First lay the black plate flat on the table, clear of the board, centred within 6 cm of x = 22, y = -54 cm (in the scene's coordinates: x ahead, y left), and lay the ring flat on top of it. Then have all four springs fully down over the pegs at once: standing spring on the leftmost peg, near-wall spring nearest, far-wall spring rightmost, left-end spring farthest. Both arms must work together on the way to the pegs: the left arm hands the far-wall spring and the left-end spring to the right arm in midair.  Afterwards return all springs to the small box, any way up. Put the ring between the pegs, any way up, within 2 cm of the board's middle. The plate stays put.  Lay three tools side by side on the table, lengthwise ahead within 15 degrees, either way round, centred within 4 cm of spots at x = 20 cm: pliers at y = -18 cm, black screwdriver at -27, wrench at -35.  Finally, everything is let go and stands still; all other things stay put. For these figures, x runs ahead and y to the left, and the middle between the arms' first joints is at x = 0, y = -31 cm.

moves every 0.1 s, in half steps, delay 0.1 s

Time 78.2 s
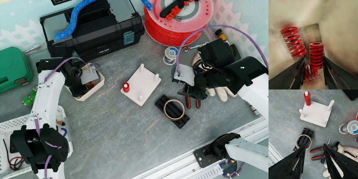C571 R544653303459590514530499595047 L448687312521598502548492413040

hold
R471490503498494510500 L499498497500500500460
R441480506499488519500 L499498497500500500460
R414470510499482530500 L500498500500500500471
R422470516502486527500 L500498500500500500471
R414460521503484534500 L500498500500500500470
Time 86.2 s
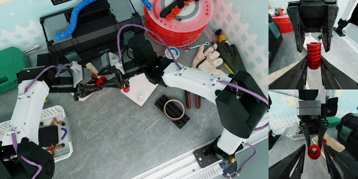C571 R469646308407527476478511597047 L471655306591540514520488403030

R505508498 L502492501
R505508498 L502492501
R505508498 L502492501
R505508498 L502492501
R505508498 L502492501
R505508498 L502492501
R505506498 L502492501
L502492501
R502496501 L502492501
R500492500 L502492501
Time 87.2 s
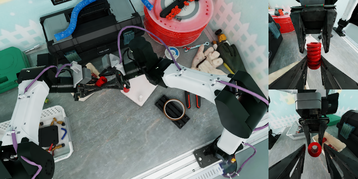C571 R470648307407528477479512597047 L471655306591540514520488403030

R500492500 L502492501
R500492500 L502492501
R500492500 L504492502
R500492500502500501460 L504492502
R500492500502500501460 L502492501
R500492500502500501467 L502492501
R500492500502500501470 L502492501
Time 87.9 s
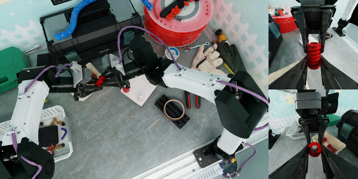C571 R470648307407528477479512597030 L471655306591540514520488403030

R500492500502500501470 L502492501
R500492500502500501470 L502492501
R500492500 L502492501
R500492500 L502492501
R500492500 L502492501
R500492500 L502492501
R500494500 L504492502
R500494500 L504494502
R500494500 L502494501
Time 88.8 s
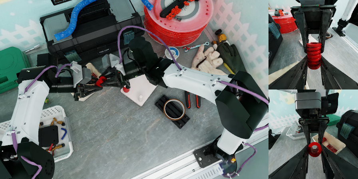C571 R470648307407529477480512597030 L471655306591540514520488403030

R500494500 L502494501
R500494500 L502494501
R500496500 L502494501
R500496500 L502494501
R500496500 L502494501
R500496500 L502494501
R500496500 L502494501
R500496500 L500494500
R498496499 L500496500
R498496499 L502494501501500498514
R498496499 L502496501502500496513
R500496500 L502496501501500498512
R500496500
R500496500
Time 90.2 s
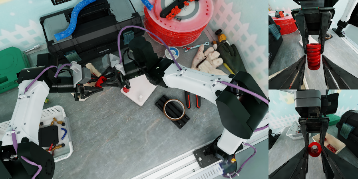C571 R470647307407529477480512597030 L471654306591538514520488403041

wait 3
L470494501498498504500
L440490499497496507500
L430490497496496509500
R527488502501502498490 L441506497490490520500
R555478503502502494490 L465522496488488530500
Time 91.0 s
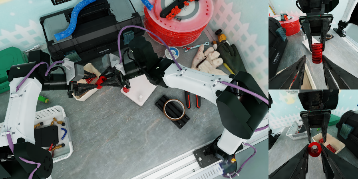C571 R470647307407529477480512597030 L464649308590539518523492403041

R573472502501502492490 L488528497488488536500
R589498499507510477490 L491524507489482543500
R595536495509516463490 L484512517491476548500
R596570481509520447490 L476494531498470553500
R599586480510522439490 L468488541501466556500
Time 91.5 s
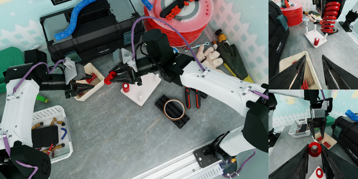C571 R483638306408537485486505599030 L462654310580556522532491406041

R599588475510522437490 L464494541499462556500
R599584469510520437490 L462498541498462558500
R602582468510520437490 L461508542496462557500
R603580469511520435490 L458514545496462557500
R584584480512516449490 L456514538492460557500
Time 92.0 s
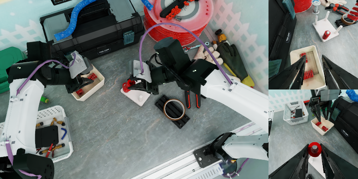C571 R499644302422562501500497600030 L459657316557577530547499412041

R567588490516514461490 L456520529488460556500
R543596500507510468490 L455526527487460557500
R524598505498506473490 L453538524486460557500
R506560507496502483490 L452546522485460559500
R501540503493500491490 L451544519487458557500
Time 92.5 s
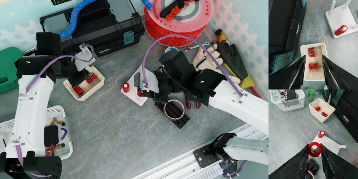C571 R507652300432573509505492600030 L456658322528589535560512421041

R500534500492498493490 L453558520489466547500
R500532500492498493490 L457568521494472536500
R501532498492498493490 L459562520496480524500
R501532498492498493490 L465560518499484519500
R501532498492498493490 L469558511498486514500
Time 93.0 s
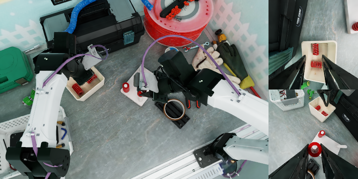C571 R507653300432573508505493600030 L453666324510594533565518426041

R501532498494498493490 L475560507498488514500
R499532497492498493490 L476554505499490513500
R499532497492498493490 L478548506499490513500
R501532498492498493490 L477540508497490512500
R501532498492498493490 L479532509498490510500
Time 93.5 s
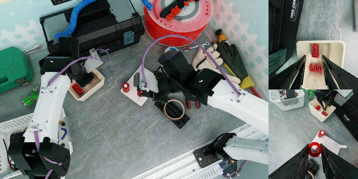C571 R507653300432573508505493600030 L453672324509595531565518426041

R501532498492498493490 L481524505498492510500
R499532497492498493490 L481510505501492507500
R499532497492498493490 L485496505502494505500
R499530497494498493490 L485494505502494505500
R501524498496498494490 L487494505502494505500
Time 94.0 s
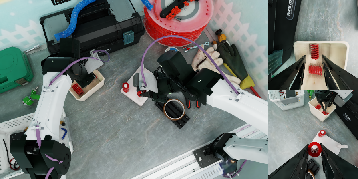C571 R507654300433574508504494600030 L453675324509595530565517426041

R501524498495498496490 L487494505504494506500
R501524498495498496490 L487494505504494506500
R501524498495498496490 L485496505504494506500
R500524496496498494490 L485496505504494506500
R500522496495498496490 L485496505504494506500
R502522496495498496490 L485496505502494505500
R503520499495498496490 L485496505502494505500
R501520498495498496490 L486496503502494505500
R500520496495498496490 L486496503502494505500
R502520496495498496490 L486496503502494505500
R502518496 L486496503502494505500
R501518498 L486496503502494505500
R502518496 L488496504502494505500
R502518496 L488496504502496505500
R502518496 L488496502502496505500
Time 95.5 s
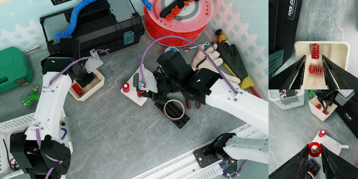C571 R507654300433574507504494600030 L452674325508595530566518427041

R502518496 L491496501
R502518496 L491496501
R501518498 L494498500
R501512498 L494498500
R501508498 L494498498
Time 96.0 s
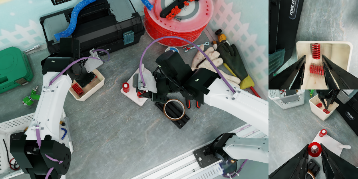C571 R507656299434575506503495600030 L452675325507595531566519428041

R503504499 L496496498
R503502499 L496496498
R503504499 L496496498
R503502499 L496496498
R503504499 L496496498
R503504499 L496496498
R503504499 L496496498
R503504499 L496496498
R503502499 L496496498
R503504499 L496496498
R503504499 L496494498
R503504499 L498494499
R503504499 L498492499
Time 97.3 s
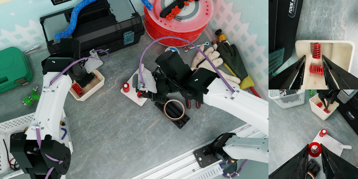C571 R507657299434575505503496600030 L451675325506595530566519428041

R503504499 L500492500
R503504499 L499492502
R503502499 L499490502
L499490502
L499490502
L499490502
R503510503499502497490 L492516499496498498500
R503518508495502496490 L486538498492496499500
R504522510495504496490 L482548497490496498500
R504524510496504494490 L485562494487496499500
R503518508495502496490 L492574493486498498500
R501510507 L501576492483500500500
R501512507497502497490 L504576491483500500500
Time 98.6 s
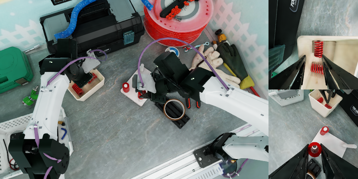C571 R507661300436577503504499600030 L449677325505595529568518429041

R500512504 L502570490483500500500
R500514504497502497490 L504560491486500498500
R500516504 L503554493487502499500
R500518504497502497490 L505542493490502498500
R500518504497502497490 L506532496492502499500
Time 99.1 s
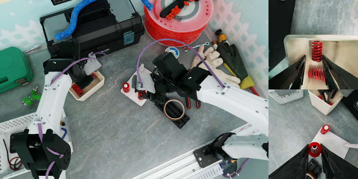C571 R508663300438578502504501600030 L449682324505596526568515429041

R500514504 L506528496494502500500
R500504504 L506528496494502500500
R498496504 L506528496494502500500
R498494504 L506530496494502500500
R498494504 L506530496494502500500
R498494504 L506528496494502500500
R498494504 L506528496494502500500
R498494504 L506528496494502500500
R498494504 L506528496494502500500
R498494504 L506528496494502500500
R498494504 L506526496494502500500
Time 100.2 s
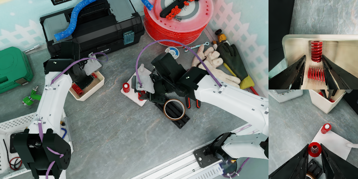C571 R508665300439579501504502600030 L449683324505597525568515428041

R499494502 L503520497
R499494502 L503508499
R498494504
R498494504 L502496501
R498494504 L502496501
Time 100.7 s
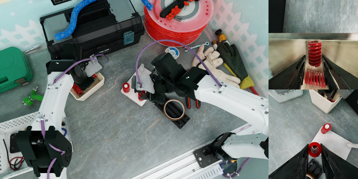C571 R508665300439579501504502600030 L449686323505597523568513428041

R498494504 L502496501
R499494502 L502496501
R498494504 L502496501
R498496504 L502496501
R498496504 L502496501
R498496504 L502496501
R498496504 L500496500
R496518500506500502490 L500496500500500500460
R492540499510498502490 L499496502500500500460
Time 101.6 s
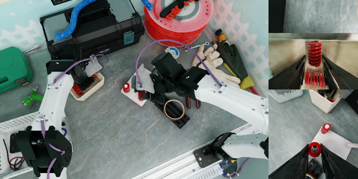C571 R508665300439579500504503600030 L449686323505597523568513428029

R492566499508498501490 L500496500500500500471
R496588498506500500490 L499496502501500498470
R496578500 L499496502501500498470
R495556502 L501496503
R492520503507498505490 L502476501
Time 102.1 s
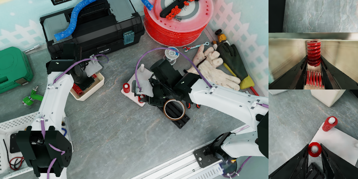C571 R508676300440580501504502600030 L449686323505597522568513428030

R490500503506498507490 L500458500
R494500500504498506517 L498428499504500500490
R494500500504498506517 L500410496507500499490
R494500500504498506516 L500412489
R494502498502498505500 L501394487509500499490
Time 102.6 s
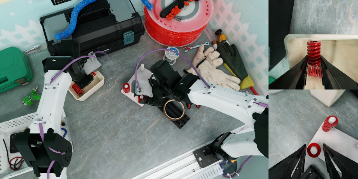C571 R507676300439579503504500600045 L449680323505597522568512428030

R495502496 L501372492518500499490
R498504495 L500358494522500498490
R501506492 L500368494522500498490
R501476492 L512376496527506487490
R501446492501498503500 L525394493530512475490
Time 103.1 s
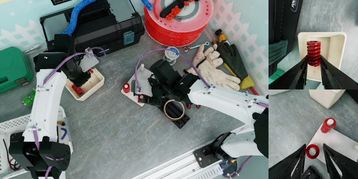C571 R507675301438578503504499600045 L449667322506596527568516429030

R501442492 L525418491526512474490
R495416496502496505500 L523430492525514469490
R494406498500496506500 L520436499529516466490
R497408497496494505500 L520442498528516464490
R482418497489484515500 L527440492532520459490
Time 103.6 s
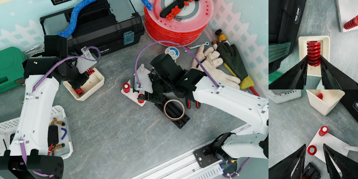C571 R505662302436576504504498600045 L453663318523592531566509426030

R470434501484474524500 L537430489536522454490
R459440509483466532500 L545426486538526449490
R450448516481462536500 L548420487540528445490
R445446514482458540500 L548420487540528443490
R443436512484458543500 L548424483540528443490
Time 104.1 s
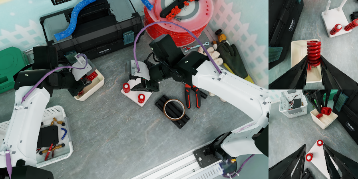C571 R496649307424564489490505599045 L458660313548580536560499420030

R442428511486458546500 L548424478540528443490
R443426512486458546500 L548422477541528441490
R445428512484458545500 L548418477542528439490
R450434512484460545500 L547418474540526439490
R470456501485470533500 L536422480534522453490
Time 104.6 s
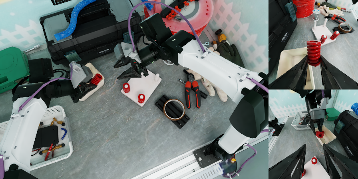C571 R483636313414541468467505594045 L465659309573557537550491414030

R477490488488480519500 L528420483531518461490
R478514480493488508500 L521416485529516466490
R471526482497494503500 L516424481525514469490
R467534486 L513430479520512472490
R467540485 L510436480519510475490
